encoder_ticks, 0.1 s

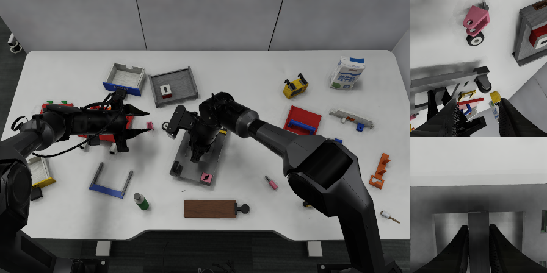R joints 43 129 -99 8 54 -36, 337 46 40, 3 23 -97, 96 -28 -4, 16. L joints 4 101 -51 -73 47 -25, 369 180 114, 36 -66 -65, 92 13 38, 34. Camera -14 16 840, 43 1 -90, 2 -100 0
2543,3514,922,2138,2657,1641,16,2088,3197,1463,1213,2579,1760,34

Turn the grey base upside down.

2545,3533,924,2129,2616,1636,0,2088,3197,1463,1213,2579,1760,34
